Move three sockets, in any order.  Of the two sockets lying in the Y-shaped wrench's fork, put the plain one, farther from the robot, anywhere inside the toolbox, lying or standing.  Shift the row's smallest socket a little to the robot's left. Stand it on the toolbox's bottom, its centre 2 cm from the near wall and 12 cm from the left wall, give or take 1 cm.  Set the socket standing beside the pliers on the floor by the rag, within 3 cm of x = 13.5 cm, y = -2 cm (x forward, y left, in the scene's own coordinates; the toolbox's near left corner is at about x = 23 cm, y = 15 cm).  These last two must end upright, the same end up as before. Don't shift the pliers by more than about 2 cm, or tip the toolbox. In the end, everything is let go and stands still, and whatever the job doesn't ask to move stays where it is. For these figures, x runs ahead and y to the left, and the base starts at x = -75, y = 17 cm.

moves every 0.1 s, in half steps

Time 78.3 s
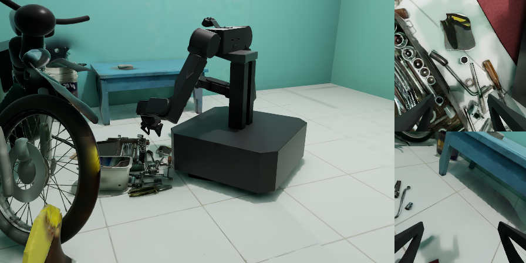C519 R470631836420536549540471587099e582627791 L439675726513594532592501460069e466610648

done
